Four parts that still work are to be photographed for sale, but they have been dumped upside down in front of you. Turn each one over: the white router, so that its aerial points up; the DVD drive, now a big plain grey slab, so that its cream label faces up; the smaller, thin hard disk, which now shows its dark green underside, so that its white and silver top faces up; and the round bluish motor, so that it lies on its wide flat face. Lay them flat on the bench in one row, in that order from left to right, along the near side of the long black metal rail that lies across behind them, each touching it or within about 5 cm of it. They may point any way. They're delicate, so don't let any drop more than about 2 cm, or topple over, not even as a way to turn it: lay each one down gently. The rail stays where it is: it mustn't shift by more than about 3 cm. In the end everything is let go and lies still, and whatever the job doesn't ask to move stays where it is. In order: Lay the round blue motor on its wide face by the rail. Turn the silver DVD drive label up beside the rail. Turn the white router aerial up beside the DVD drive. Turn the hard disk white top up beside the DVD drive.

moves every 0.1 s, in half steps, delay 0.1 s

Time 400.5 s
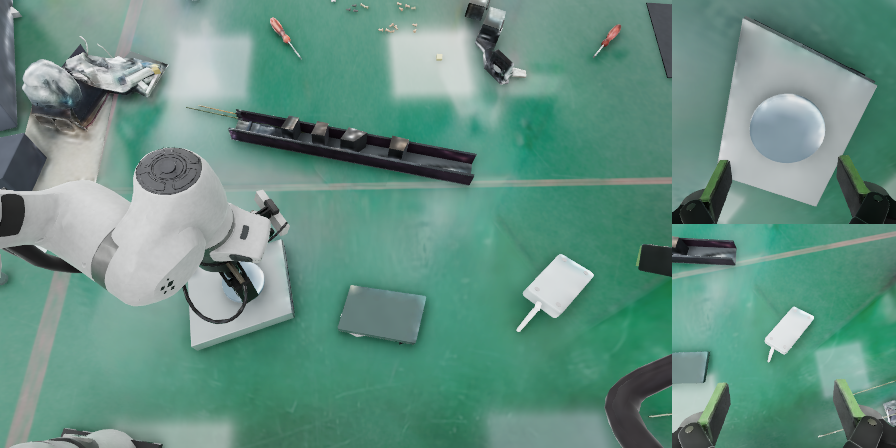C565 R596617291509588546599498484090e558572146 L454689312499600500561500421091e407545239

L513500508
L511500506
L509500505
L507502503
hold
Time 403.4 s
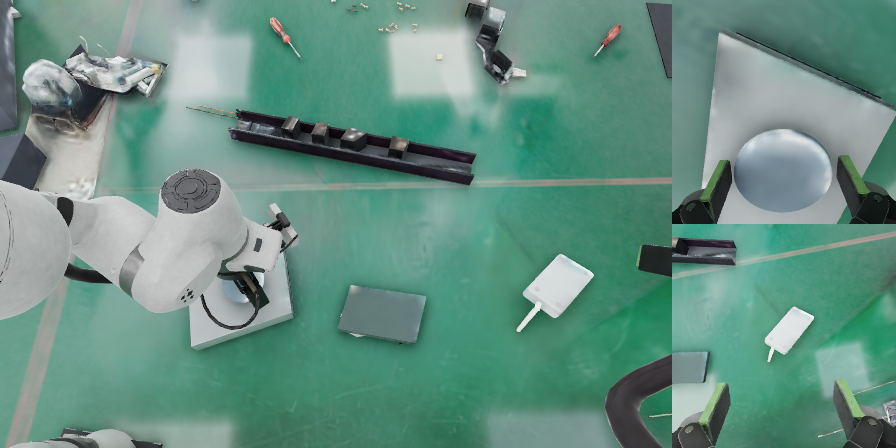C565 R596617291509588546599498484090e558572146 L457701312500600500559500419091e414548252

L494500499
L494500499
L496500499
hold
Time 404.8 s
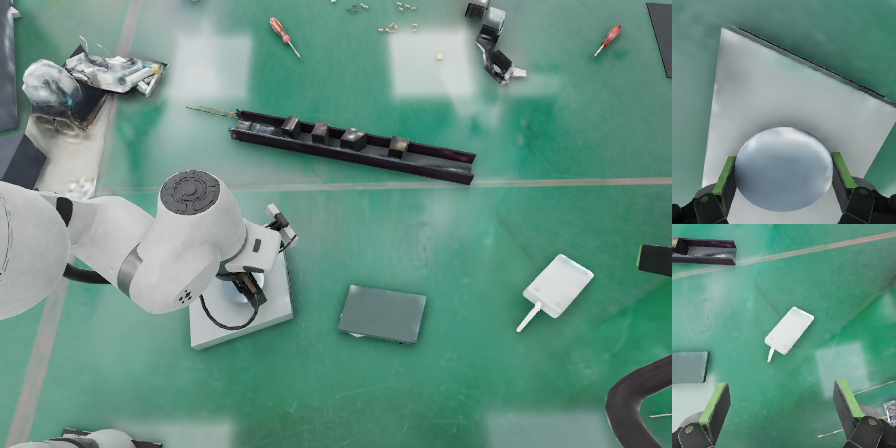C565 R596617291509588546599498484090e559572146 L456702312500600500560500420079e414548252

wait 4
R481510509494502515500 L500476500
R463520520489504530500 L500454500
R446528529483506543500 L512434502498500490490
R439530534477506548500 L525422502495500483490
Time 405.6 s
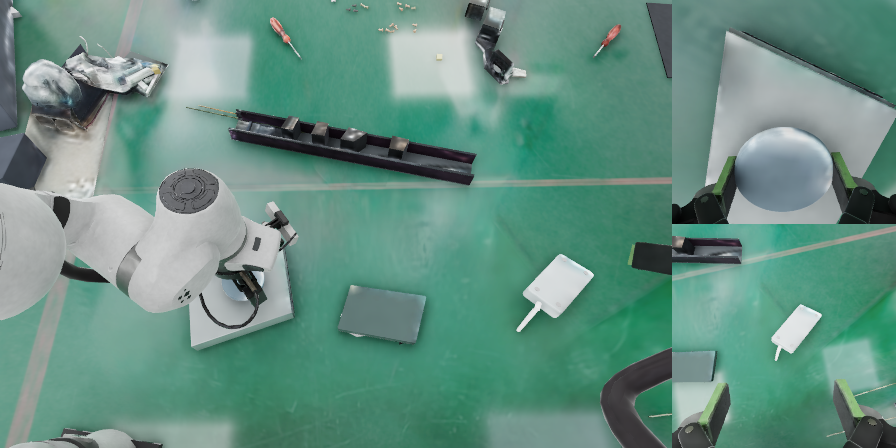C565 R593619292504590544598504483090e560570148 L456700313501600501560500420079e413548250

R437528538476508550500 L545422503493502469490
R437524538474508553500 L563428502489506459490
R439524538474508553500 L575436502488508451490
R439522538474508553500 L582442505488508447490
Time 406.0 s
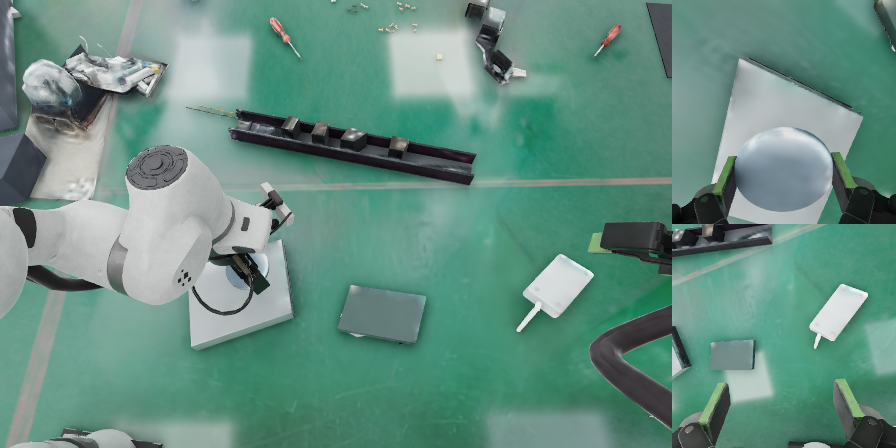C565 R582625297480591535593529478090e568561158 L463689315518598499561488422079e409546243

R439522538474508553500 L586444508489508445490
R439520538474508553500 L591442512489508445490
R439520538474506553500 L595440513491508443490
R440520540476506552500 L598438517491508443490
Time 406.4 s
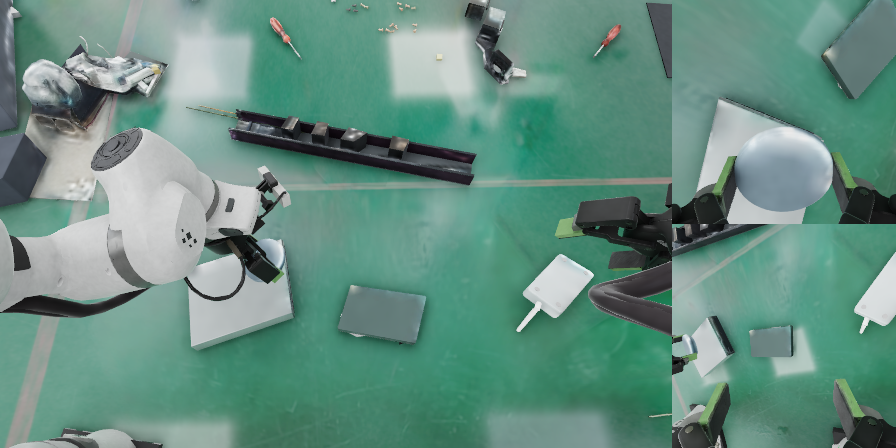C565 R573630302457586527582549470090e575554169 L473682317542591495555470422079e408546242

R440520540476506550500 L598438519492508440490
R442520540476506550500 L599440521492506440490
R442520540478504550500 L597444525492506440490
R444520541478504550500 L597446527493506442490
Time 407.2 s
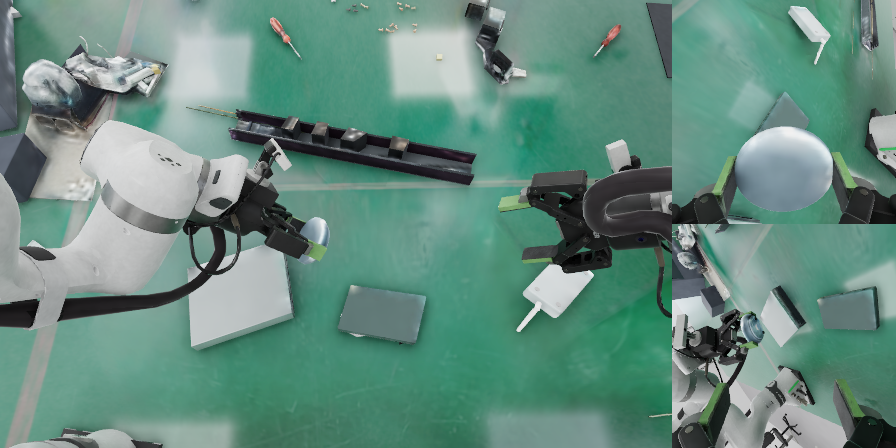C565 R554639311420559515545574451090e581546197 L496665319582555487529440426079e410547249

R447524547482504550500 L590448542496500440490
R447526547482504550500 L590448542496500440490
R449526549482504550500 L588448543496500440490
R451528548481504548500 L586448543496500440490
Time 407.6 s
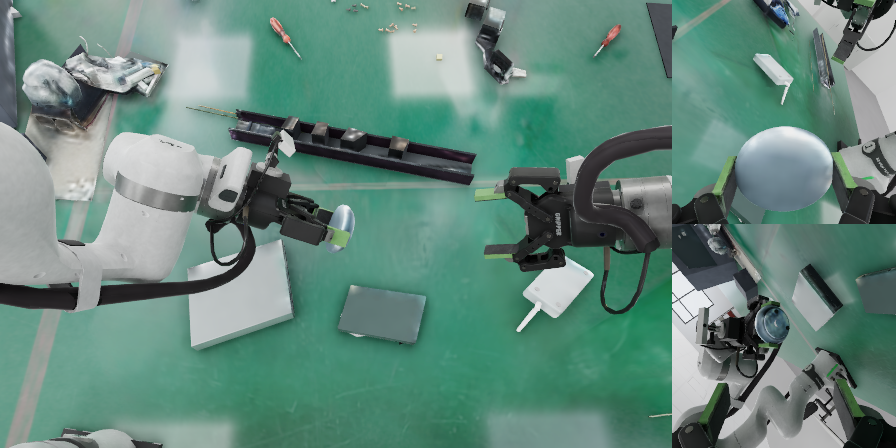C565 R546642315410540513526578443090e579546212 L506659321593534485514432428079e414549255

R468522540487502534500 L565462540499498454490
R472520539489502530500 L561470537500498460490
R473512535491502530500 L558470533501498465490
R473506533491502530500 L559468529501498465490
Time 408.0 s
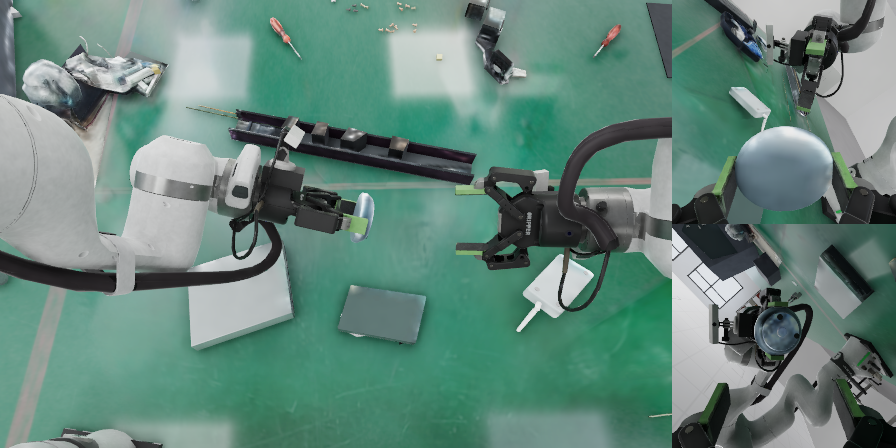C565 R539647320403522513508576435090e575549230 L514653324598513484498428431079e418553263

R478506528494502523500 L549472527501498471490
R480508526495500519500 L544480523502498477490
R479504524495500519500 L540486522503496483490
R479500522497500519500 L538486520504496485490
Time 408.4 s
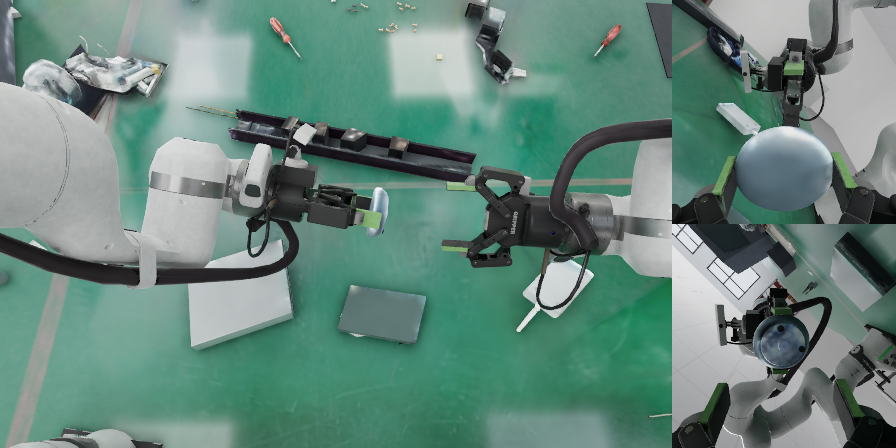C565 R536649322402513514500573432090e572551238 L519651324598506483493427432079e420555266

R481500519497500517500 L537486518504496485490
R485502519497500517500 L535488517504496487490
R485500519497502517500 L535490517504496487490
R487500518497502517500 L535490515504496489490
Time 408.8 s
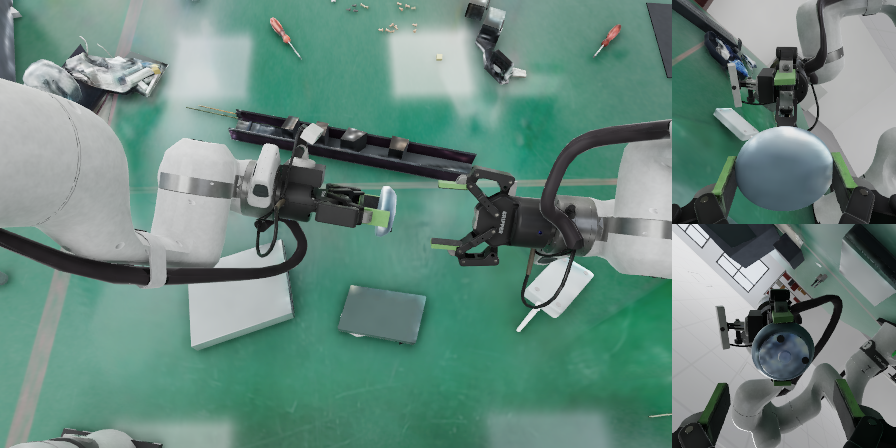C565 R533650324401507514495571430090e570554244 L522651325599504484492427432079e422556267

R492496515498500512500 L531492515504496489490
R498494512501500508500 L527492516504496489490
R504490510501500506500 L523494517505496491490
R504486510503500506500 L521494517505496491490
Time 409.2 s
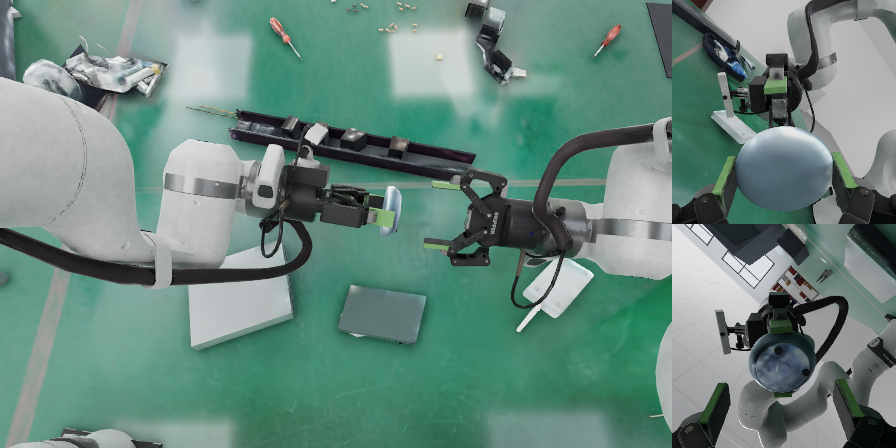C565 R531652325401504515492570429090e569556247 L524650324599503484491427432079e422556268

R503486508503500506500 L519494517505496491490
R503486508503500506500 L519494517505496491490
R503490508 L516496514505498491490
R501494506 L513496508503500493490
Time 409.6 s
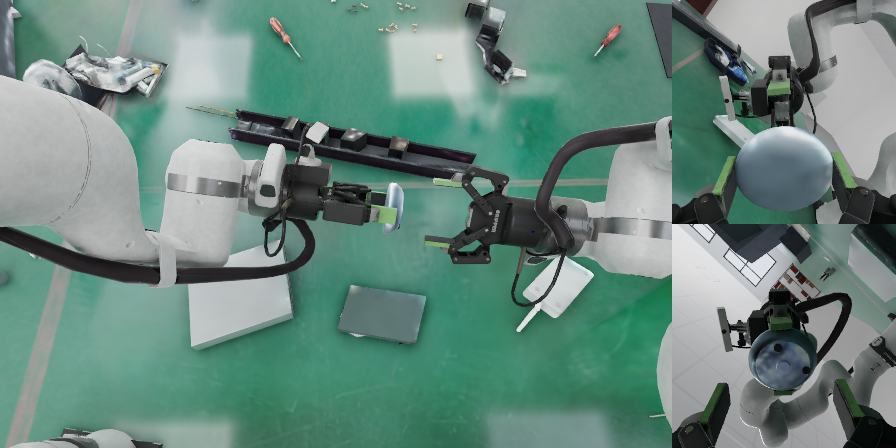C565 R531650325401502515491570429090e569556247 L525650326599502485491428431079e423557268

R500500502 L507498503
hold
hold
L498496498
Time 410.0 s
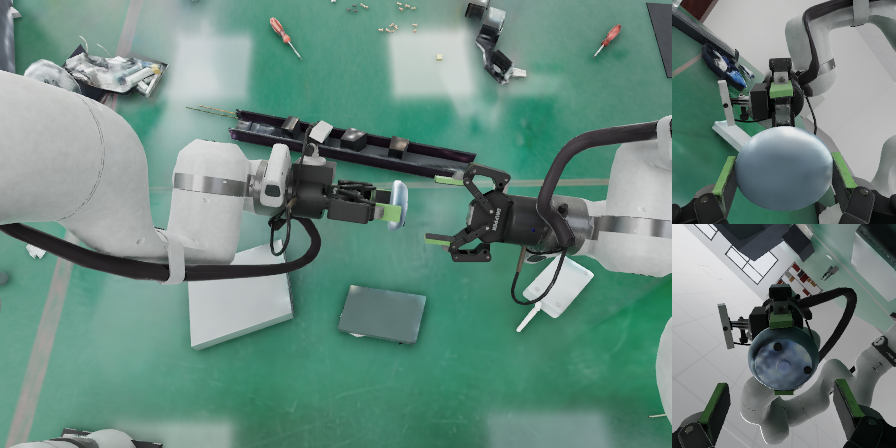C565 R532650326401501515490570430090e570556248 L526650327599500485489429430079e424558270

L498498498
L498498498
L498498498
hold
L498498498
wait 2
R484500503
R468500503
R454502505
R446506505
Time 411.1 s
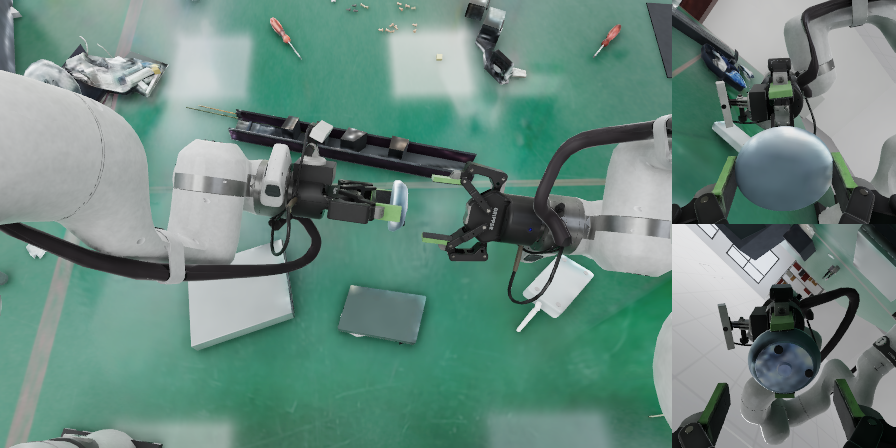C565 R529649326401499514489570430090e569556248 L527650327599500485489429430079e424558270

R458508503
R462512504499502494500
R468512503497504494500
R470512503497504494500
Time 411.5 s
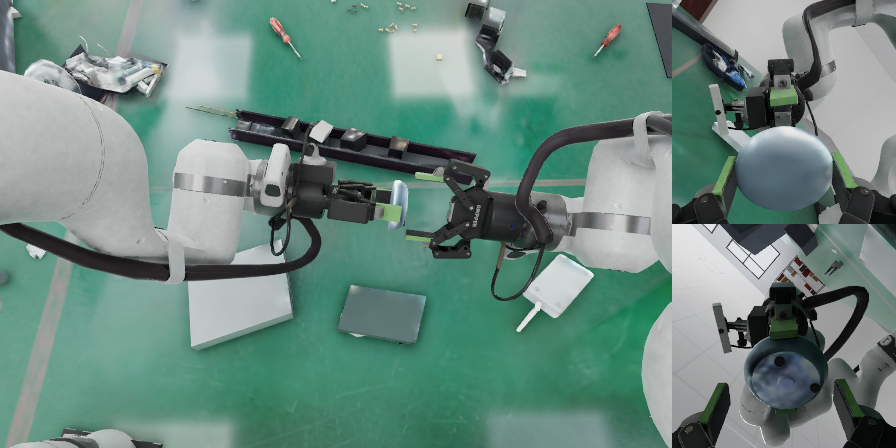C565 R523649327401498514489571430090e568556248 L527650327599499485489429430079e424558270

R472512500497504492500
R474512500497502492500
R474510500497502494500
R476508500497504494500
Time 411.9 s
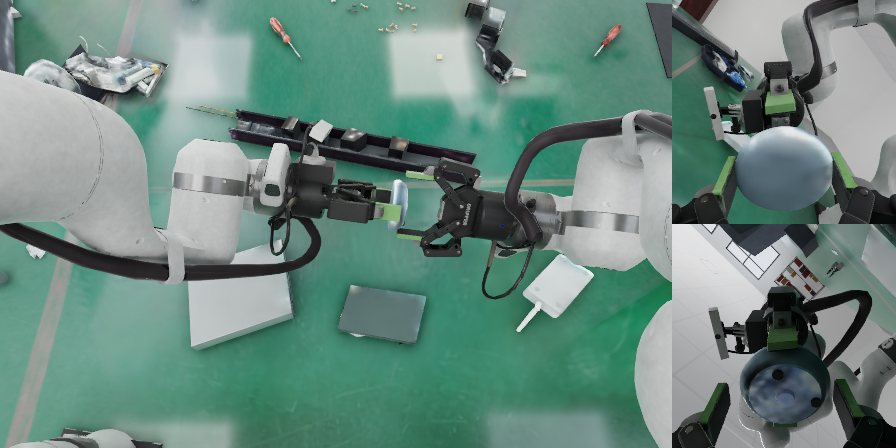C565 R520649328401498513489571430090e567556248 L526650327599499485489429430079e424558270

R476508500497504494500
R482510499497504492500
R485510496497504492500
R491508497497504494500
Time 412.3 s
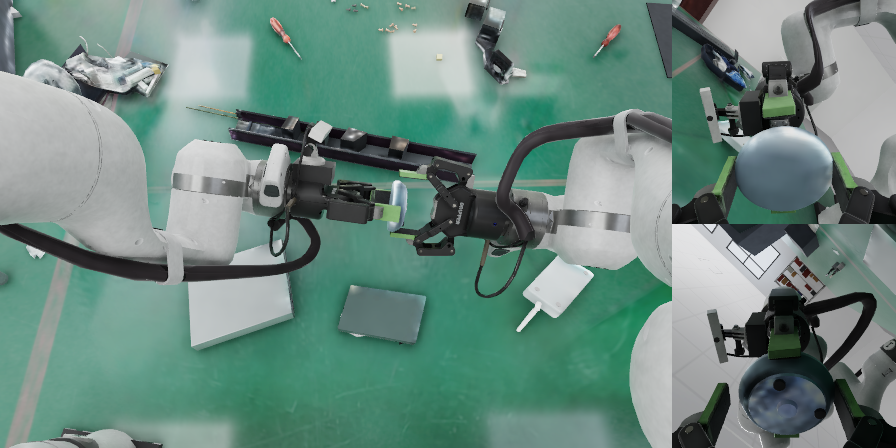C565 R518650328401498514489571430090e566557248 L526650326599500485489429430079e424558269

R493506497497504494500
R493506495497504494500
R493506495497502494500
R493504493497502494460
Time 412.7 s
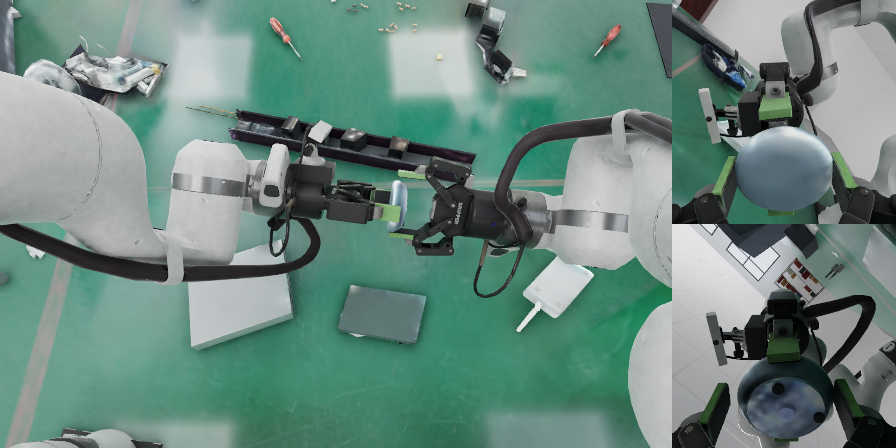C565 R518651328401499514490571430090e566556248 L526650326599500485489429430079e424558269

R495498495497502496460
R497494496498502498460
R499494496498500500460
R499494496498500500460
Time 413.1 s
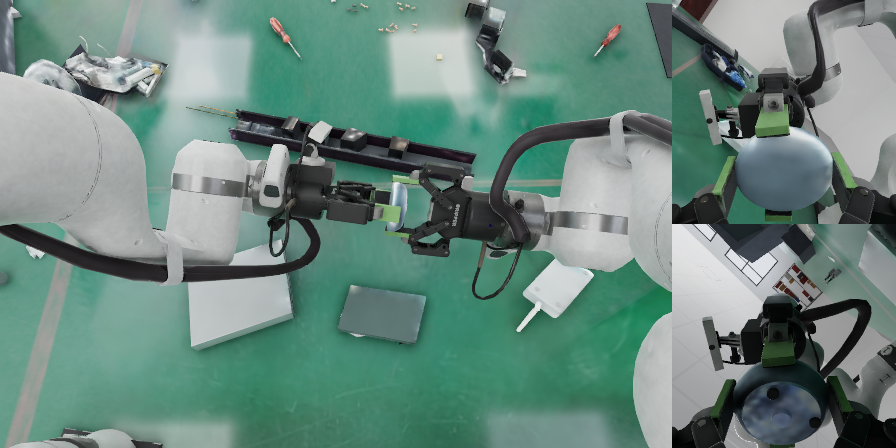C565 R517651328401502515490571430080e566556247 L526649326599500485489429430079e423557269

R499496496498500502460
R500496498
R498496498 L499502504
R498496498 L499502504
R498496498 L499502504
R498496498 L499502504
R500496498 L501502504
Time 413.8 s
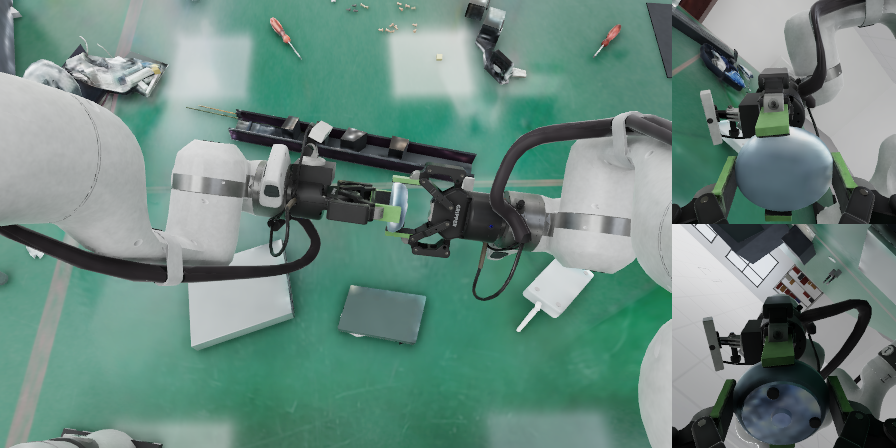C565 R517651328401501516490570430080e566555246 L526649326599499485489429430079e423557269

R500496498 L501502504
R500496498 L501502504
R500496498 L501502504
R500496498 L500502502
R500496498 L500504502
R500496498 L500504502
R500496498 L500504502
R500496498 L500504502
R500496498 L500504502
R500496498 L500504502
R500496498 L500504502
L500504502500500500514
L501504504500500500511
L501504504500500502511
L498506502500500502506
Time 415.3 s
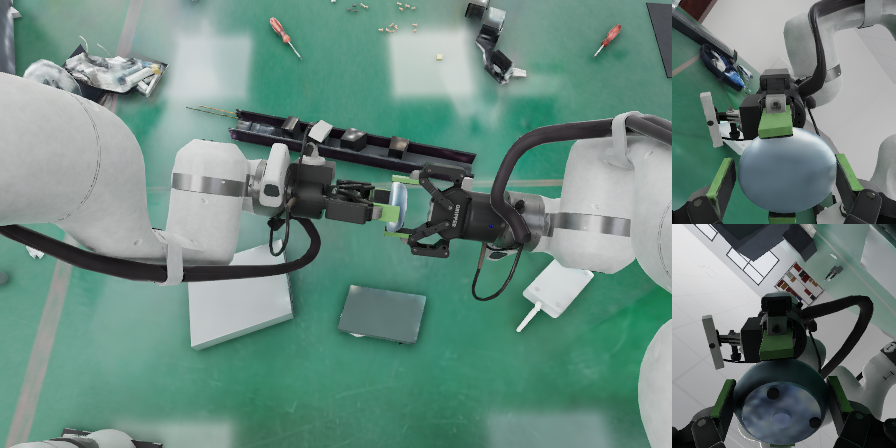C565 R516650327401500515489569429080e566555246 L526649326599499485489429430088e423557269

R507508505 L498506502
R507508505 L498506500
R507508505 L498506500
R507508505 L498506500
R505508505 L498506500
R505508503 L498506500
R505508503 L498506500
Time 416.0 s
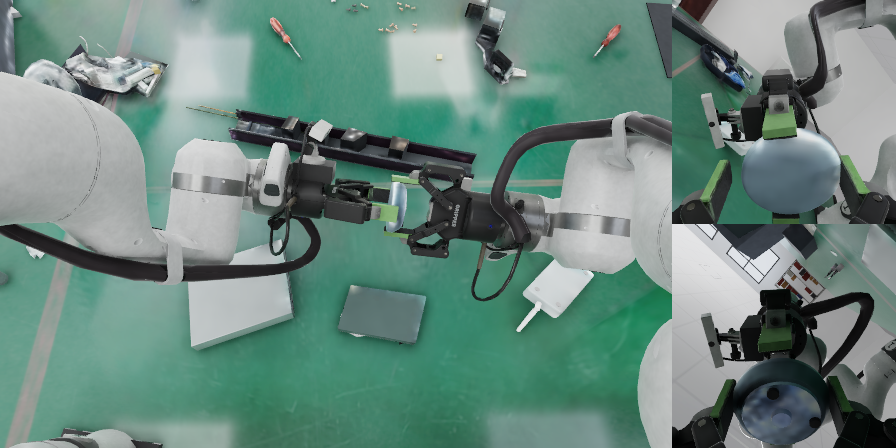C565 R517650327401500515489570429080e566555246 L526649326599500485489429430091e423557269

R525508502501500494490 L478504503
R544510499501500492490 L459502507
R558526509498496478490 L438500508
R560538521499494466490 L430494503
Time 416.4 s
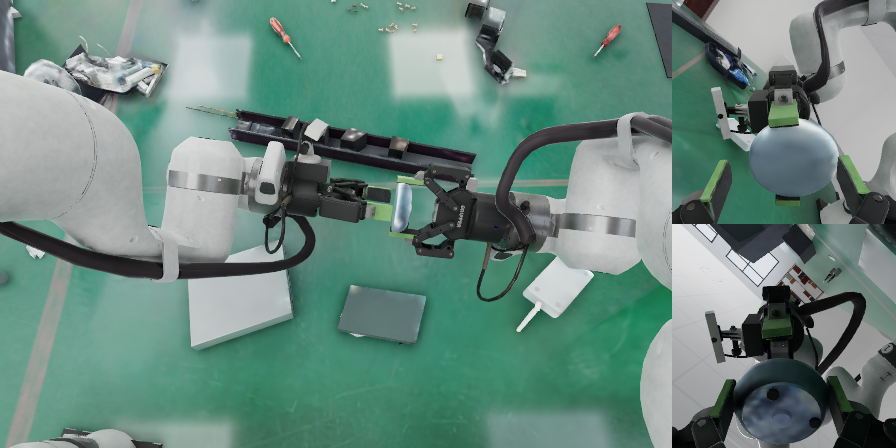C565 R521651327401503515491570429080e566555246 L522652329599503486492429430091e422557270

R557550538499494454490 L430484491497502496500
R548554547495494446490 L430476483497504496500
R544556550495494442490 L427468477500504498500
R542554550493494442490 L425462474500504500500
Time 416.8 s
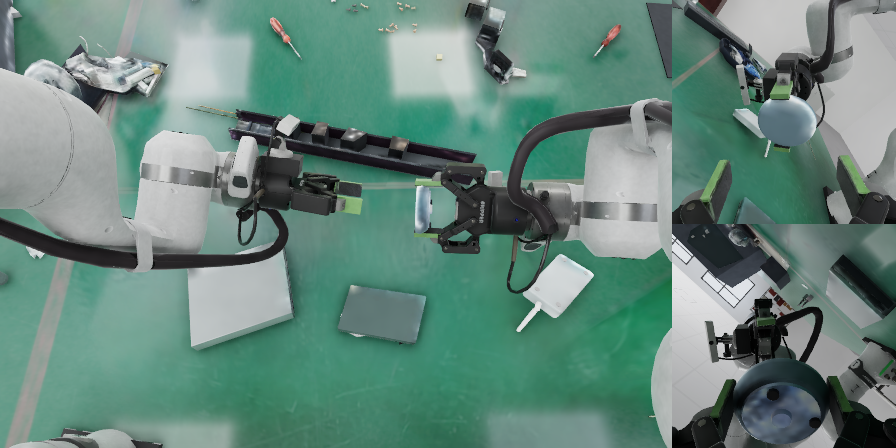C565 R530660331404526513509570430080e567555246 L510655333599507487495429429091e419557271

R540554550492494440490 L423458472500504502500
R542556550492494440490 L420456470499504504500
R543556552494494440490 L420456470497504507500
R545558552495494442490 L420456470497504507500
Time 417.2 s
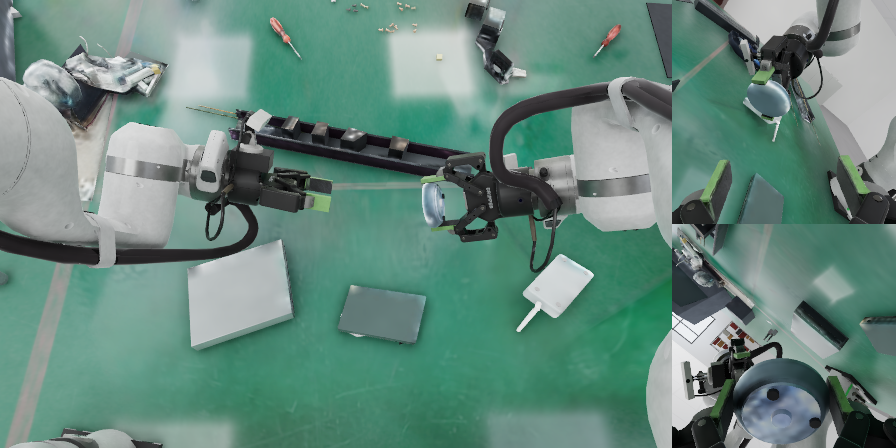C565 R537668337415552509531563429080e566555245 L498655334598513487499431427091e414555268

R545560554495496442490 L423460472497504509500
R547564555495496442490 L425462472495502509500
R548568557494496440490 L427464473495502509500
R548572559494496440490 L427468473496502511500
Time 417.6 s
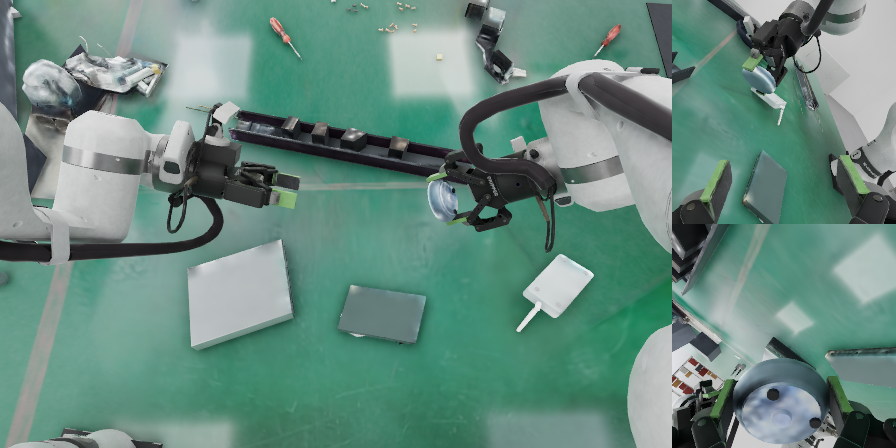C565 R545675342432573507549552430080e563556246 L484654335597520486504432427091e409552265

R548572561494496440490 L429470475498502511500
R549572563494496440490 L429470475498502512500
R551572563494496438490 L429470477498500512500
R551572565496496438490 L431470477498500511500
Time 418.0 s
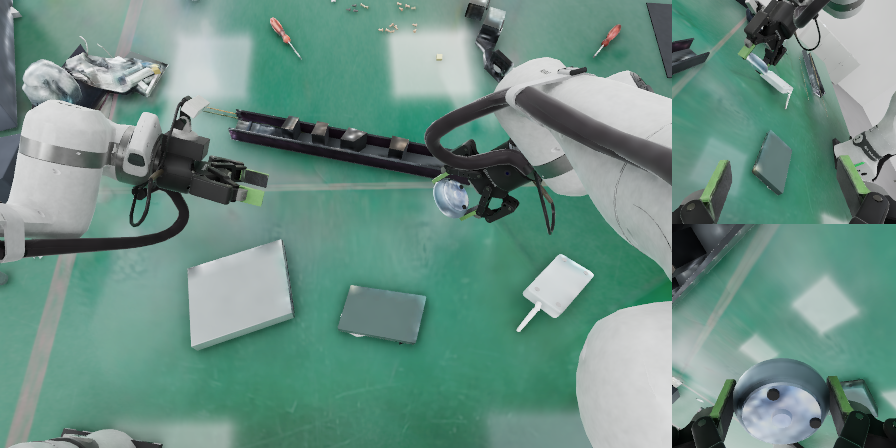C565 R552683347452588503561536430080e558558250 L473654336595527486508433426091e406550261

R549570565496496440490 L431472477498500511500
R549570567498496439490 L431474477498500511500
R547572563499496443490 L433474476498500511500
R542576560500496447490 L434474478498502511500
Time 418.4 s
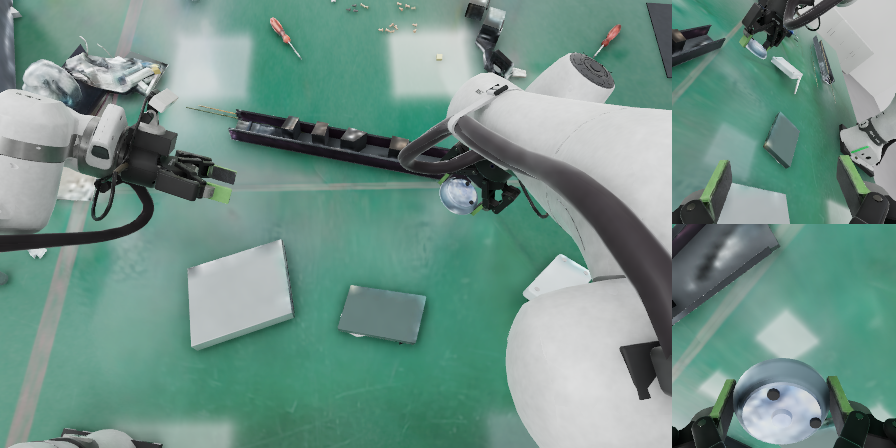C565 R559692353478597500571516431080e551564255 L460654337593535487514435425091e402549258

R531580552499496458490 L436474478498502512500
R523582545501496467490 L436474482498502512500
R514582536502498477490 L437472486498500512500
R507580531502498486490 L437472488498500511500
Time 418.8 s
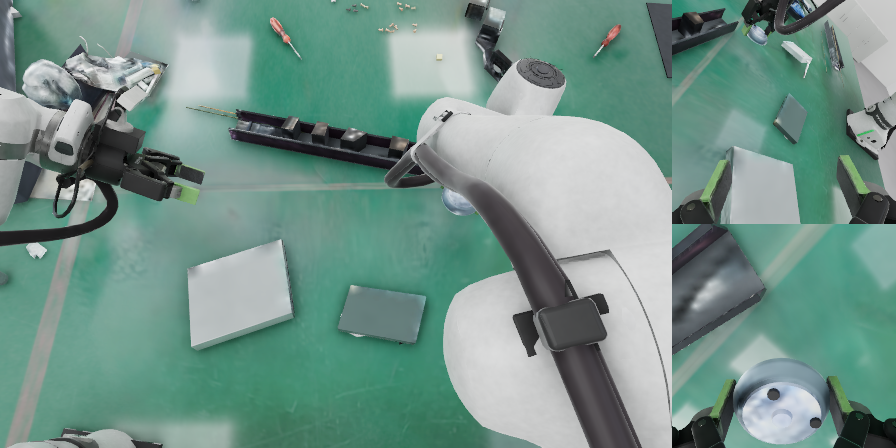C565 R564702357496600499573502432080e544571261 L447654337590542488519437425091e399548255

R500566526503500491490 L437474488498502511500
R492554526 L438474490498502511500
R488540526 L444474489498502511500
R486532527 L454474489497502509500
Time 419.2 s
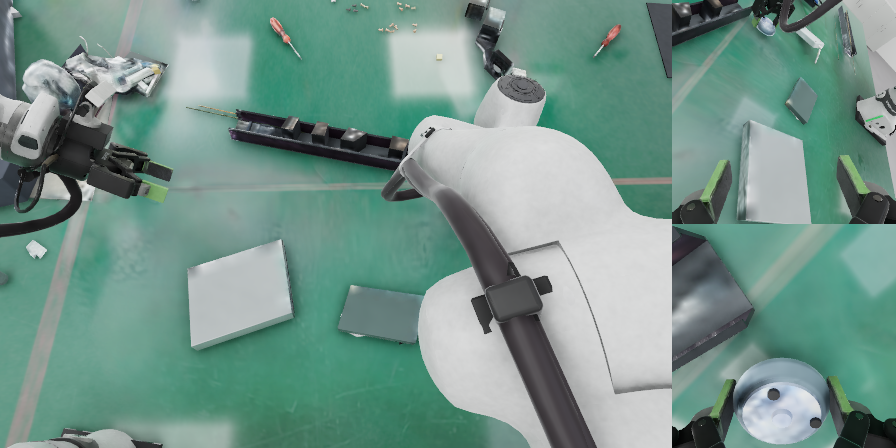C565 R566711357501600498574498433080e541577265 L432654338585551489526440424091e397548253

R486526525 L466472487497502505500
R486522525 L487474484
R485522523 L493474483494502501500
R485520523 L497474482494504501500
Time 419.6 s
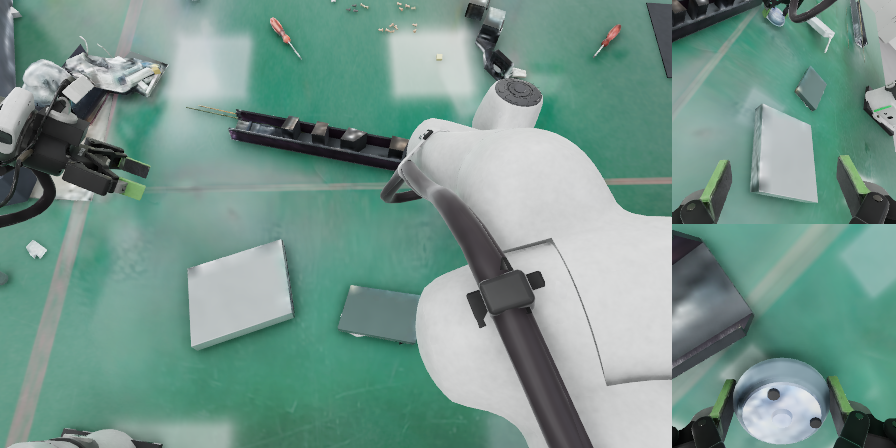C565 R567712358501600498574498432080e541578266 L425654339583555490529442424091e396547252

R485520521 L497474482496504499500
R485520521 L499472482496504499500
R485520521 L499474482
R485520521 L501474482496502499500
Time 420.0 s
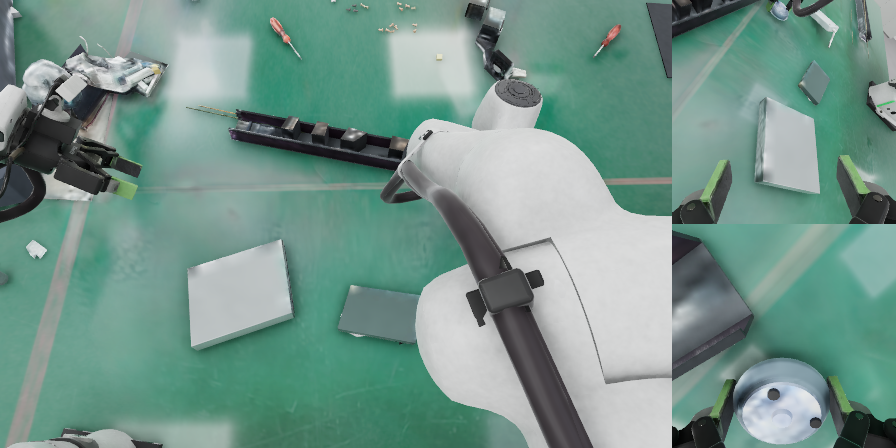C565 R566712358501600498574498432080e541578266 L422654339581557490530443423091e395547252

R485520521 L501472482495502497500
R489518518 L505472481495502497500
R492514513 L511472480495504497500
R497506509 L517472479495504495500
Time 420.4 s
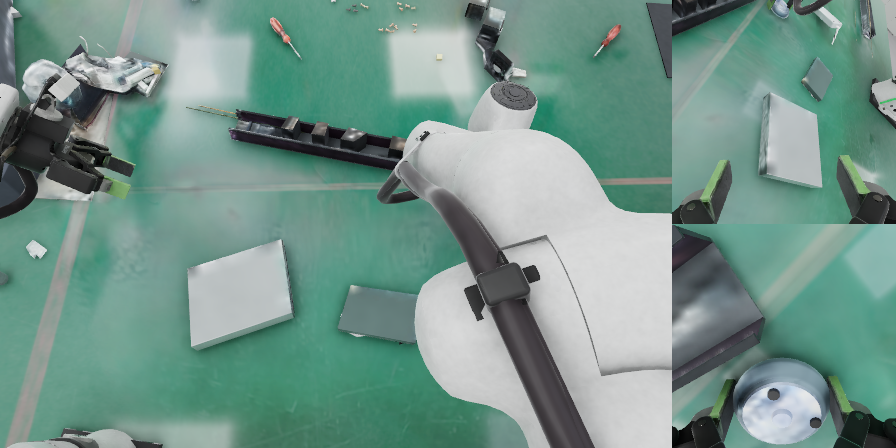C565 R565714360501600500574499432080e541580267 L419654340581558490531444423091e395547252

R499502504 L521472478495504495500
L521472478493502495500
L521474478493502495500
L521474480495504495500
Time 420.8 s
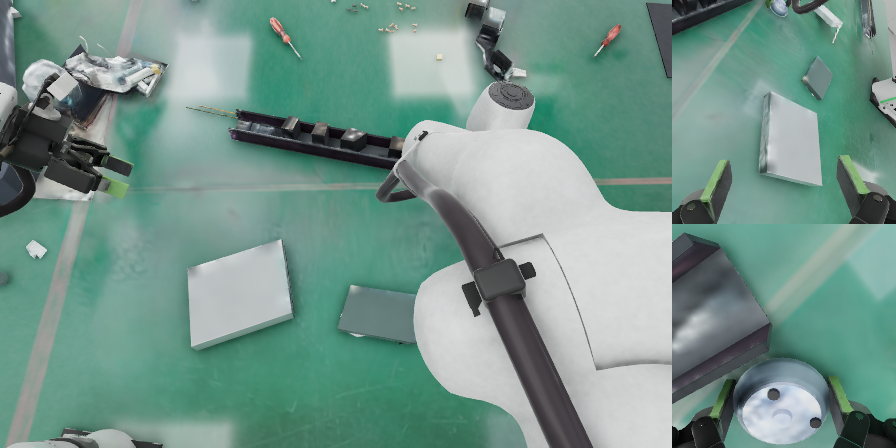C565 R565715361501600500574500432080e541581268 L419653339581558490531443424091e395547251

L518482483497504494500
L514490488
L509500492
L505504495
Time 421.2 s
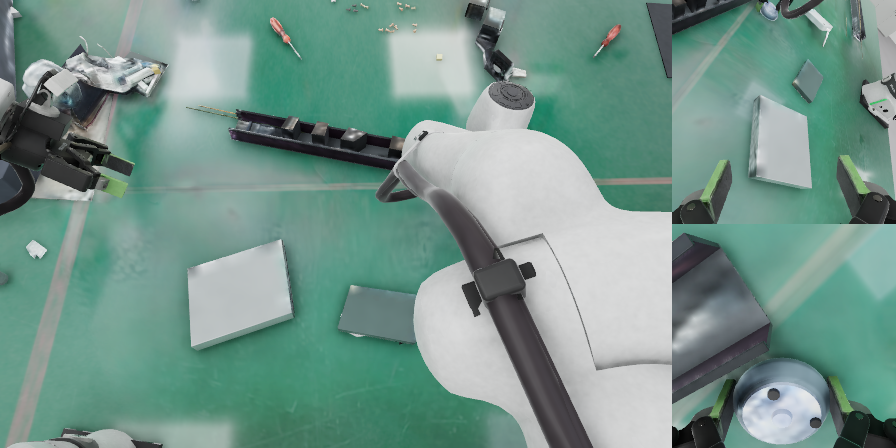C565 R565715361501600500574500432080e541581268 L421650338582556487529442424091e395547250

L502506498
hold
hold
hold
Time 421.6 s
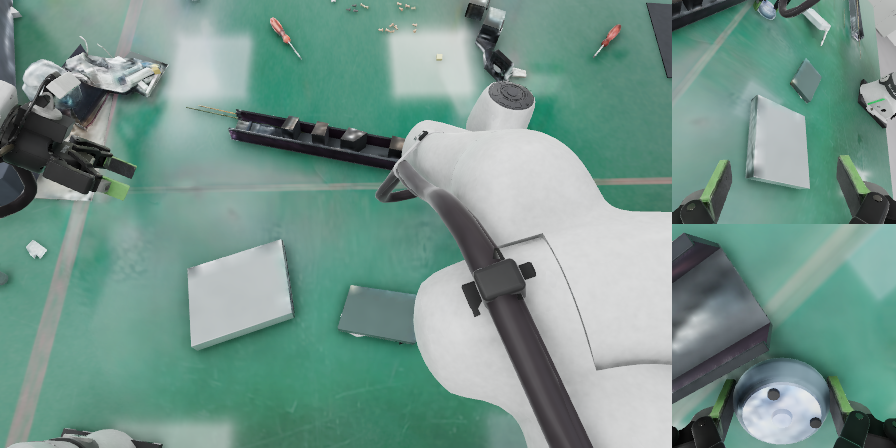C565 R565715361501600500573500432080e541581268 L421651337582556487528441424091e395547250

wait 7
R499500496500500500514 L501518484499498506460
R499500496500500500511 L504534463496498513460
R497480494500500500511 L505548442495498517460
R497458492500498500505 L509550430493500519460
